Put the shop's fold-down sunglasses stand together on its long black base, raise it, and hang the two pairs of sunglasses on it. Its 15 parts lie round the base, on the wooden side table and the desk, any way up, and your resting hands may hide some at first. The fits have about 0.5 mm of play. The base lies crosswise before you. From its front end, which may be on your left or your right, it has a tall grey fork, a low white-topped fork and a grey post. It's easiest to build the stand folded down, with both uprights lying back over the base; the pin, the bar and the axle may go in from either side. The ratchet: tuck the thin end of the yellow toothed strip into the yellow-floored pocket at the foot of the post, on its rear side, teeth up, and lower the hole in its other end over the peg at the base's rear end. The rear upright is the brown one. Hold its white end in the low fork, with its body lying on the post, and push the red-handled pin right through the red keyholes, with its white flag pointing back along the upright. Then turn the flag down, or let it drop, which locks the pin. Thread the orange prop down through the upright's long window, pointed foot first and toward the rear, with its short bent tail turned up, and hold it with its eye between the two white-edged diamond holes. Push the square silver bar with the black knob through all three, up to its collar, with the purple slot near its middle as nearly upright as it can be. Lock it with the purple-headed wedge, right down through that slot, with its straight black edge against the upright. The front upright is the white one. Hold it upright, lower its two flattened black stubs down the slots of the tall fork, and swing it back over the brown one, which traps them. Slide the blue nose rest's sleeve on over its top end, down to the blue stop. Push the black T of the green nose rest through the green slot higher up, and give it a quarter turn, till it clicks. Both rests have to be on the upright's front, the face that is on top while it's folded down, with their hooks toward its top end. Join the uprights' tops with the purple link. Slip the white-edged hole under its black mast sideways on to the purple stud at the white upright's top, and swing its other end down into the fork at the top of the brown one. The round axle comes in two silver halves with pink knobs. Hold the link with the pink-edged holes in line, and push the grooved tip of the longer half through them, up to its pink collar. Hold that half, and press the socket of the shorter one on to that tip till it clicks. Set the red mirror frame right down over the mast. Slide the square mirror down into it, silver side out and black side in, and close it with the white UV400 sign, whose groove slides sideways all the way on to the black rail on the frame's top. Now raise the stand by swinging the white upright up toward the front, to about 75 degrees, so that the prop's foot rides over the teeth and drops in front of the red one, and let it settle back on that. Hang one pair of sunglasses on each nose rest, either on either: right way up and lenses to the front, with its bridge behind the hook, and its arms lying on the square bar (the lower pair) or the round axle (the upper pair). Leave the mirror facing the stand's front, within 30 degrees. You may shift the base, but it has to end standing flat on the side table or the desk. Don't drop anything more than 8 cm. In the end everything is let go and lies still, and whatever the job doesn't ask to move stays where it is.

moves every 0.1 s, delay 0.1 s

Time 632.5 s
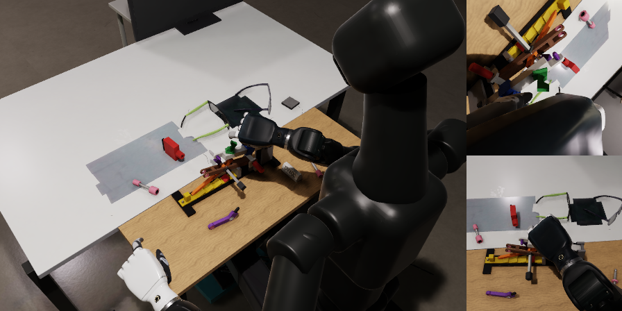C548 R503725469450580533414448497032e590741459 L453724384486548587428435525039e511722287

R497504500
R496508501500501499500
R496510501499502499500e497509484
R497508500e497509483
R497508499
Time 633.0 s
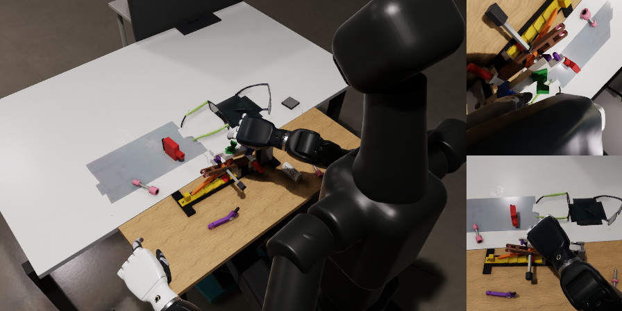C548 R501727469451581533414449498032e590742457 L453724384486548587428435525039e511722287

R497508501
R497508503
R497508503
R499506502e499504492
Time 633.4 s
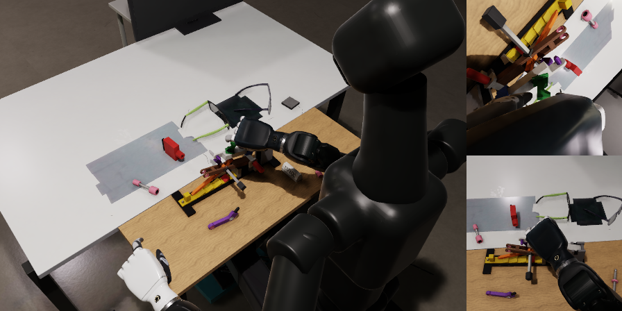C548 R500730470451581533414449498032e590744454 L453724384486548587428435525039e511722287

R500503501e498504493
hold
hold
hold
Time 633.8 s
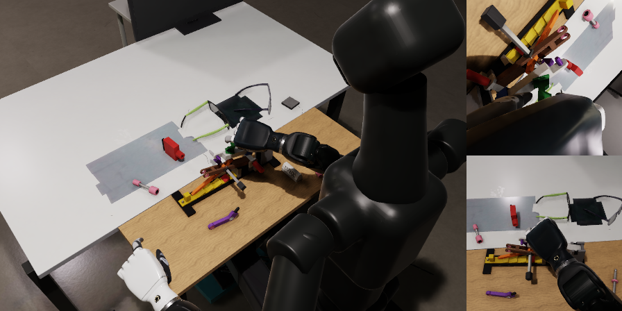C548 R500730470451581533414449498032e590745453 L453724384486548587428435525039e511722287

hold
R500501500500501499465
R500500500500501500465
R499500500500500500487
R500500500500500500487
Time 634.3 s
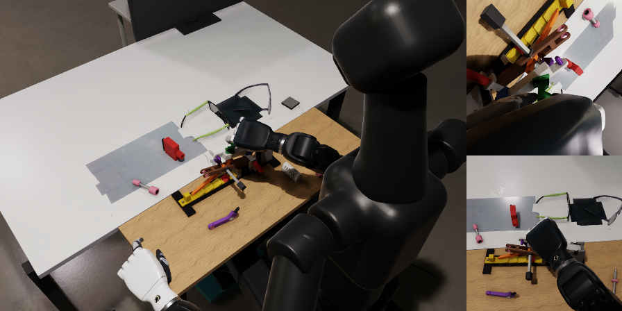C548 R500730470451581533414449499017e591745454 L453724384486548587428435525039e511722287

R500500500500500500487
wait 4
R500500501501495501490
R500500501502490502490
R501500502503488502490
R501500503503488501490
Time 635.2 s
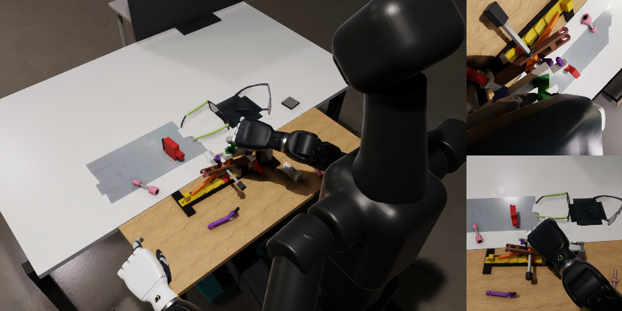C548 R500730470446579529416447489017e594744457 L453724384486548587428435525039e511722287

R501501503503488501490
R501501503503488502490
R501500502503489502490
R501500502504489501490
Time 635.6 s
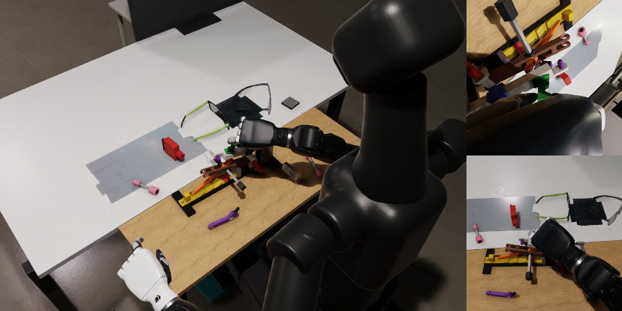C548 R499730470439576521422445471017e601741464 L453724384486548587428435525039e511722287

R501500502504488501490
R501500502503488501490
R501501502503488501490e513481525
R500502501503487501490e512478527
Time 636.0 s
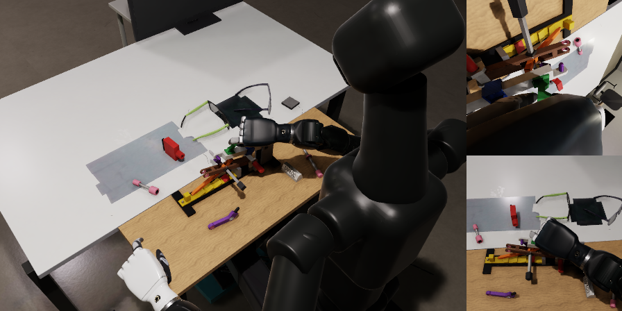C548 R499730470434574514428444459017e605737469 L453724384486548587428435525039e511722287

R500501501504487501490
R500501501504488501490
R500501501502493500490e504484515
R501502501e502489510
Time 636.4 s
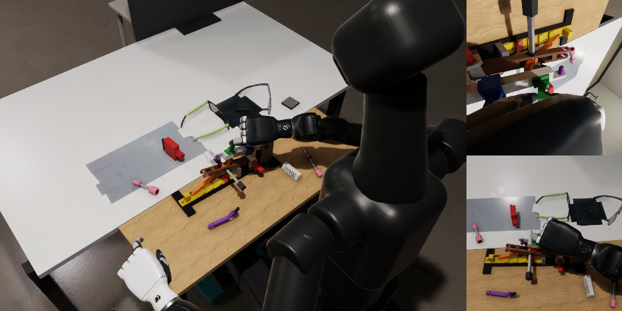C548 R499730470431572507437445446017e608731476 L453724384486548587428435525039e511722287

hold
hold
hold
R500501499500500500523
R500501499500500500523
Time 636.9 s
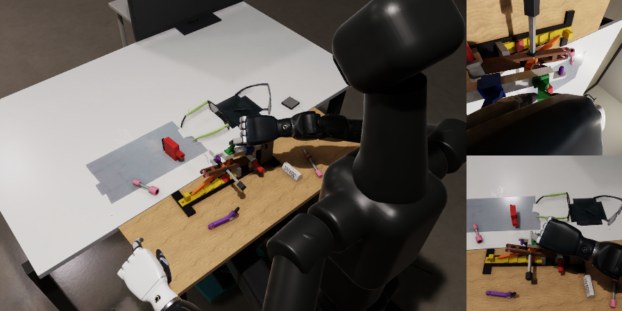C548 R499730469432573507437445445023e609729478 L453724384486548587428435525039e511722287

R500501499500500500513
R500499501500500500505
hold
hold
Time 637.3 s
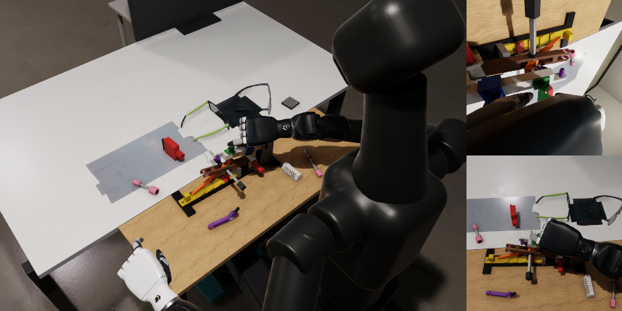C548 R499730469432573506436445446029e609729479 L454725384487549586427437525039e509722288

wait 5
R506490500 L507497513498505497496
R512480500 L514494525495510493500
R516474503501501498500 L519498532495513494500
R518475506500503495500e511473521 L520506532495514496500
R514479506501503496500e509473520 L516511525496511496500
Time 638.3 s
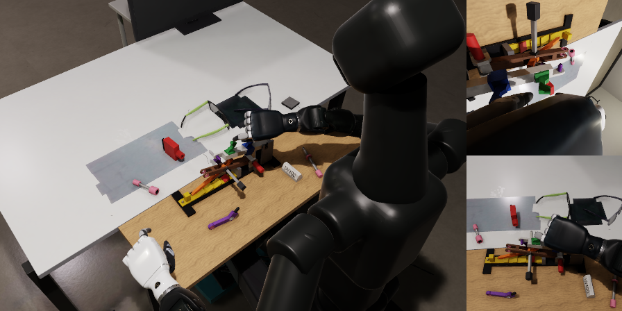C548 R505724470435576505433446449030e612725482 L459726393503555584426445538039e503721290

R519491507502503493500 L515512524496510497500
R525503506500503489500 L518515525495511496500
R524507505500503489500 L517514523496511497500
R525510506501503489500 L516513523496511498495e485510518
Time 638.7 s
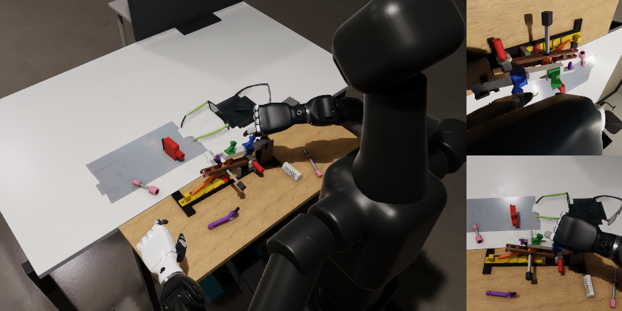C548 R513724472446584508424456452030e617718487 L467732402518558579429452551039e496723295

R528514503500503488500 L518515524495512498495e485512520
R526514503500503488500 L517512523497510498500
R527515503500503488500 L519513523497510498500
R530517502500503488500 L522516523496512498500
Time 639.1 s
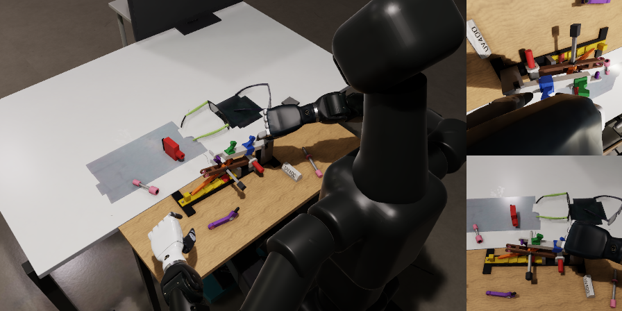C548 R525731473464593509415471455030e623714488 L475740410533564570437460566034e490727303

R529515502500503489500 L520515521496511498500
R530516501499503489500 L519515521497510499500
R531518500499503488500 L520518521496511499500
R531518500500503488500 L521518520496511499500
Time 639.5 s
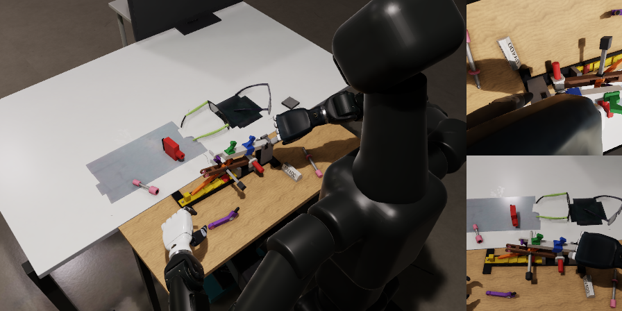C548 R537737474479597509410485459030e629711489 L483747417544567560447466577034e486730310

R532518500500503488500 L518520517497509500500
R533518499499503488500 L517524514497508500500
R533518499499503488500 L517527512497508499500
R532519498500502488500 L510516508499505500500e505512512
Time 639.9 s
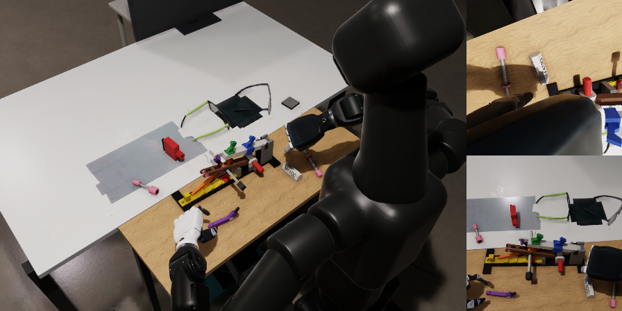C548 R548743473494599509408498462030e634709489 L489756421550569552455469584034e485733315

R532519497500502488500 L504505504e506508506
R530518497499502489500 L501499502
R520512498499501493500
R515512498500501495500
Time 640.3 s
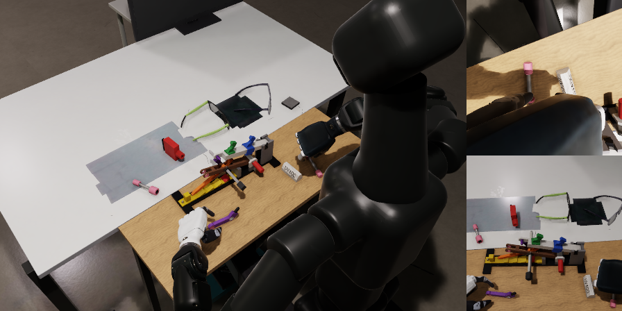C548 R559750473509599509407511464030e639709488 L490757422551569551456469584034e486736317

R513513498500501496500
R512514497500500496500
R510512499500500496500e505497500
R508509499e503496501
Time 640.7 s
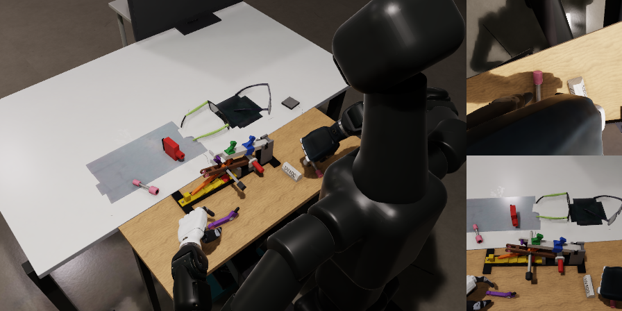C548 R563755471514599508408516464030e641709487 L490757422550569551456469585034e486736318

R506506500501501498500 Le505505502
R505505501 Le505505502
R505506500500500498500
R506507499
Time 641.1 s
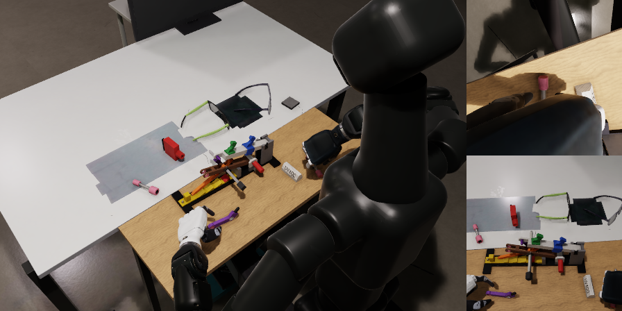C548 R566757472516598508408518465030e642708487 L490757423550569552456469584034e487737318

R504505500
R503504499
R501502500
hold
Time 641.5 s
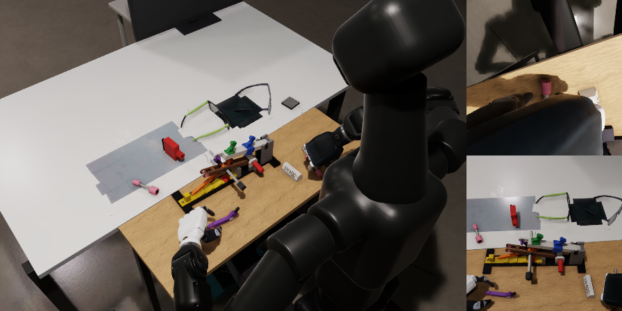C548 R566758471517598508408519465030e642708487 L490757423550569551456469584034e487737318

hold
hold
L502506503
L503509505
L503509505
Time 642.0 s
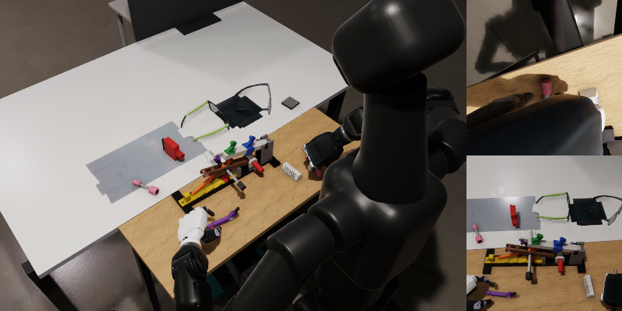C548 R566758471517598508408519465030e643709487 L490759423550570551456469585034e488738319

L503506504
L502505504
L503505504
L503506504
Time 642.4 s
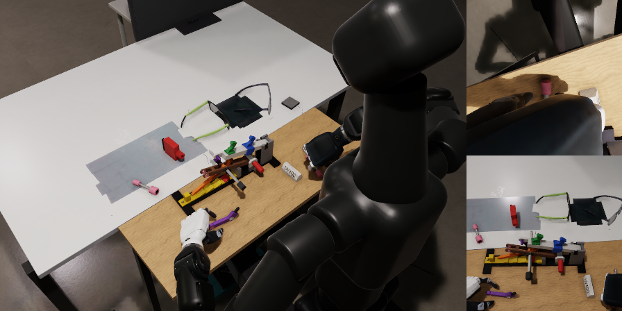C548 R566758471517598508408519465030e643709487 L491762424550570551456469585034e489739320

L503506504
L503505504
L502502503
L501502502
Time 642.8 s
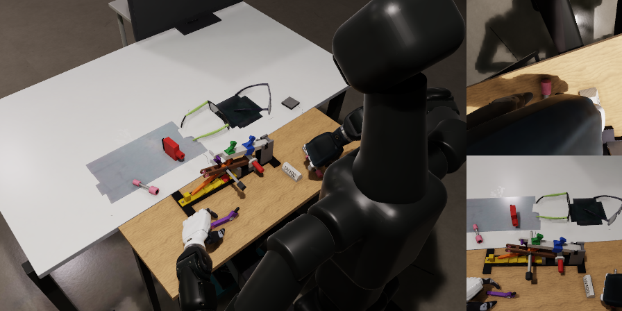C548 R566758471517598508408519465030e643709487 L492763425550569552456469584034e490740320

hold
hold
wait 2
L500501500499500500469
L500501500499500500469
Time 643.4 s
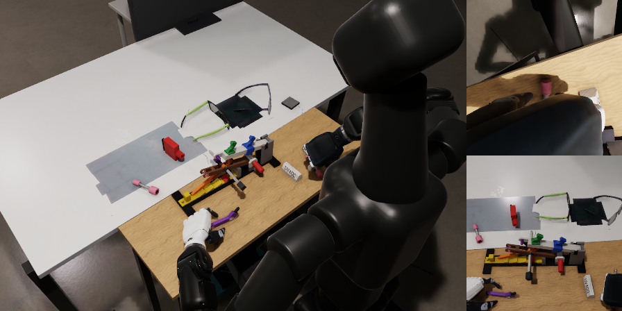C548 R566758471517598508408519465030e643709486 L492763425550569551456469584010e490741321

L499499500500500500495
L499499500500500500495
L500499500500500500495
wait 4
R500506500
R500511499
R501513498
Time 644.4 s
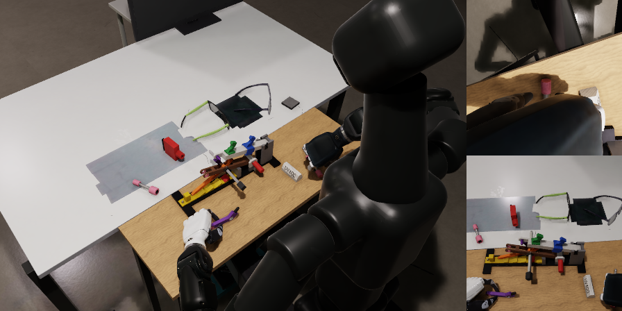C548 R566760472517598509408519465030e643709486 L492763426550570551456469585010e490741321

R500509497
R500507498
R500507499
R501508499
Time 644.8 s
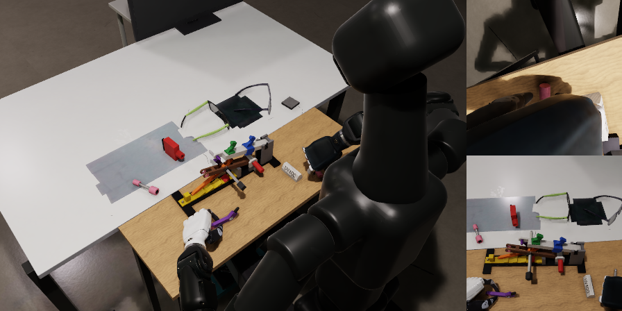C548 R566763472517598509408519465030e643711485 L492763426550570551456469585010e490741321

R501508499
R501508499
R500505499
R500502499
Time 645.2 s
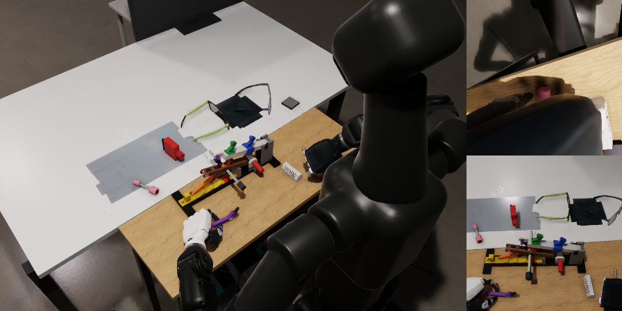C548 R567766472517598509408519465030e644712484 L492763426550570551456469585010e490741321

hold
hold
R500501499499500500467
R500501499499500500467
R500501500500500500489
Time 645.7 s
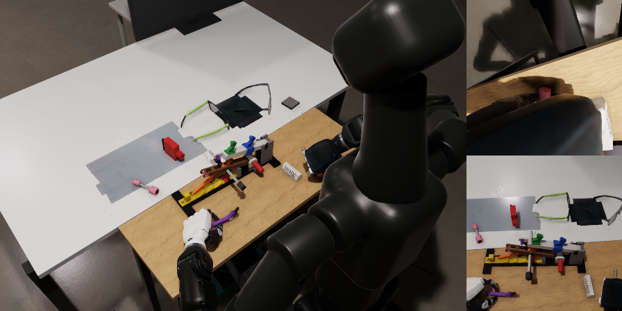C548 R567766472516598508408518465015e644712484 L492763426550570551456469585010e489740321

R500500500500500500489
R500500499499500500489
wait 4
L499479500
L498459500
L497465501
L497484501
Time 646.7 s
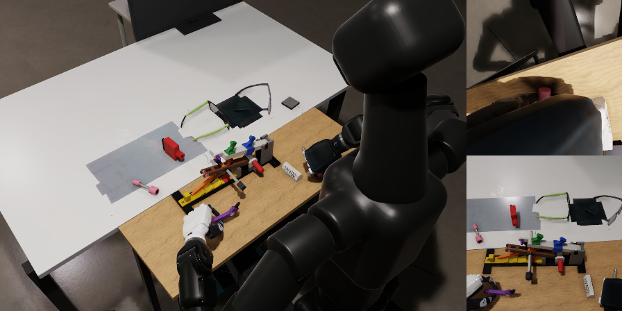C548 R567766472516598508408518465015e644712484 L492753426550570552456469584010e487739321

L499497500
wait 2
L499497503502499499495e503503502
L498490514506498498495e511514513
L498482528512497496495e523528528
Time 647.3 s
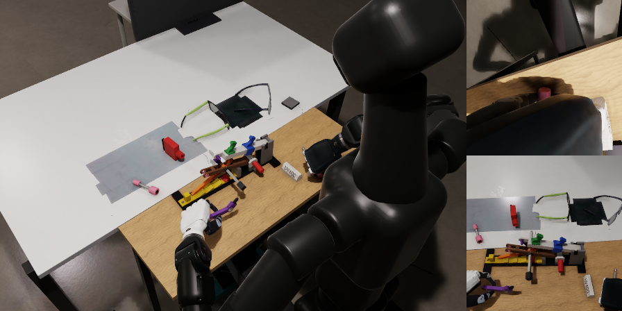C548 R567766472516598508408518465015e644712484 L491751428550567555455467583010e490743326

L499475539516496493495e535537543
L498472543518495491495e542539554
L499472542518495490495e547534558
L501476536516495490495e546526557
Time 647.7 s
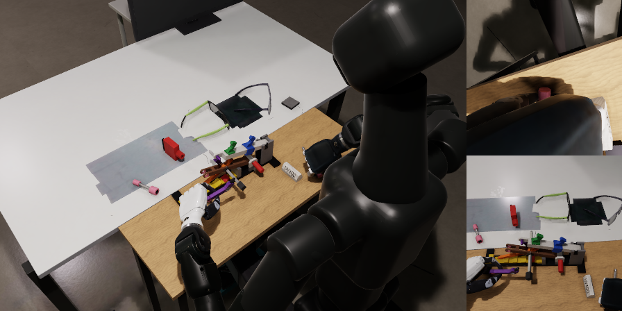C548 R567766472516598508408518465015e644712484 L490742442552549569447455572010e502752340

L503482529512496490495e540518548
L503489519508497493495e527510532
L502494510504498497495e514504516
L501497504
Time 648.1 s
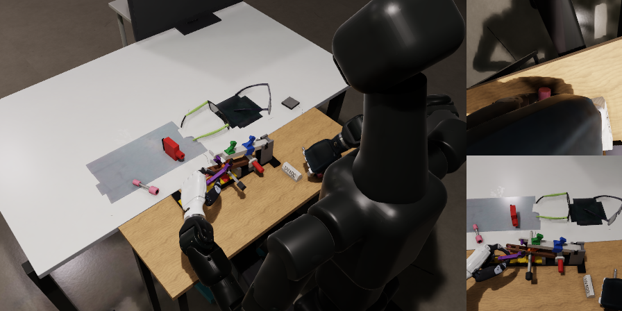C548 R567766472516598508408518465015e644712484 L490739448553539575441453566010e511757352

L501499502
hold
hold
hold
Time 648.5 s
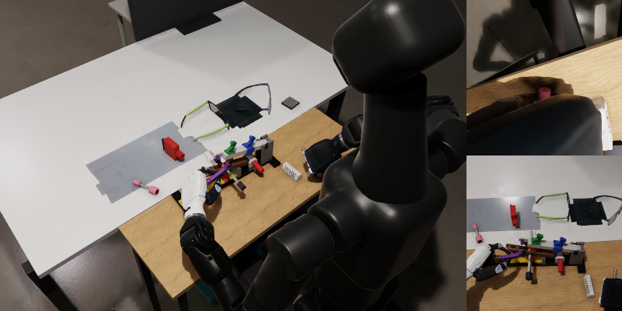C548 R567766472516598508408518465015e644712484 L490739448553539575441453566010e512757352

hold
hold
hold
L498499503
L496500506
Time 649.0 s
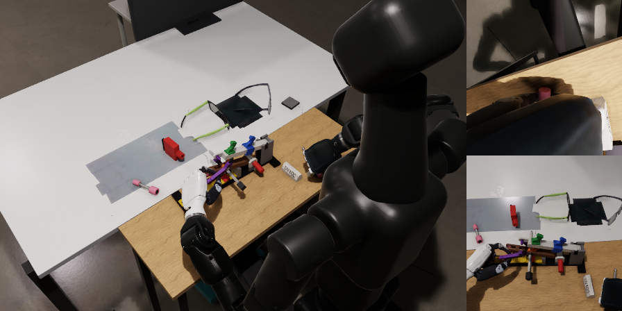C548 R567766472516598508408518465015e644712484 L490738449553539575441453566010e512757353

L495500507
L496500507
L496499507
L497499506
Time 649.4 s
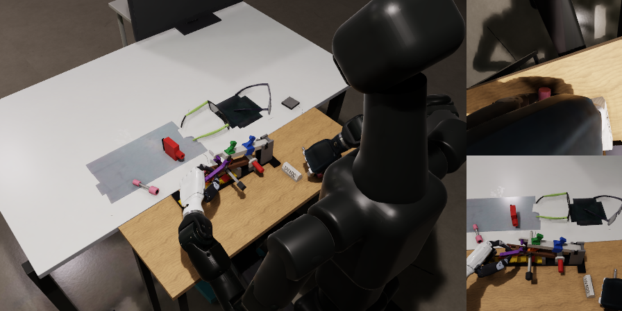C548 R567766472516598508408518465015e644712484 L488739451553539575441454566009e510757355

L498499504
L499499502
hold
hold
